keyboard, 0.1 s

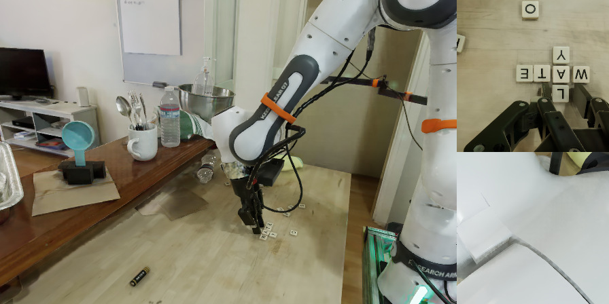R 109 502 668, 33 94 -13, -39 1 -92, 32. Camera 518, 2 38 92, 100 -5 0

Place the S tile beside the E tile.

> d2 r8 w1 x1
